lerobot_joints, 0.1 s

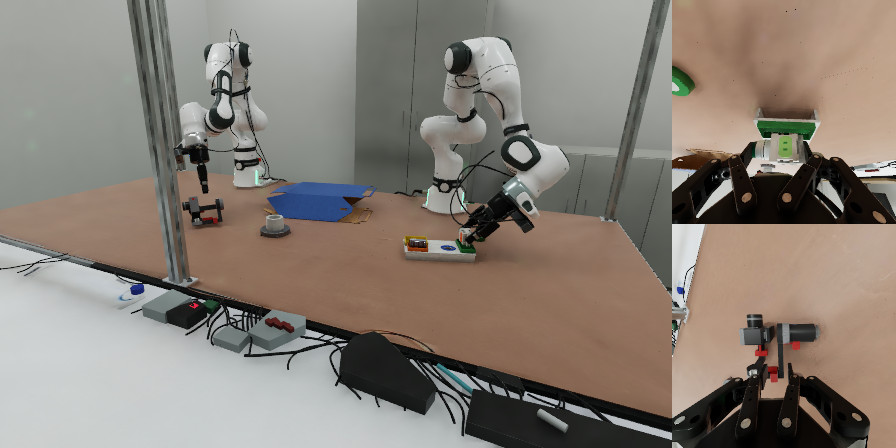R joints 13 9 8 -139 50 163 18, 522 -324 117, 24 33 -91, -63 -66 -41, 36. L joints 17 23 17 -127 -54 117 -37, 464 671 63, 18 -66 -73, 94 33 -6, 80. Camera 1665 804 487, -85 -41 -32, -43 90 0
{"right_j1.pos": 12.9, "right_j2.pos": 9.3, "right_j3.pos": 8.1, "right_j4.pos": -139.0, "right_j5.pos": 49.8, "right_j6.pos": 163.2, "right_j7.pos": 18.1, "right_grip.pos": 41, "left_j1.pos": 17.2, "left_j2.pos": 22.6, "left_j3.pos": 16.8, "left_j4.pos": -126.9, "left_j5.pos": -53.9, "left_j6.pos": 116.9, "left_j7.pos": -36.6, "left_grip.pos": 90}

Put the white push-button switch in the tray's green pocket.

{"right_j1.pos": 12.9, "right_j2.pos": 9.3, "right_j3.pos": 8.1, "right_j4.pos": -139.0, "right_j5.pos": 49.8, "right_j6.pos": 163.2, "right_j7.pos": 18.1, "right_grip.pos": 41, "left_j1.pos": 18.1, "left_j2.pos": 23.0, "left_j3.pos": 16.2, "left_j4.pos": -125.9, "left_j5.pos": -55.9, "left_j6.pos": 116.0, "left_j7.pos": -34.3, "left_grip.pos": 45}
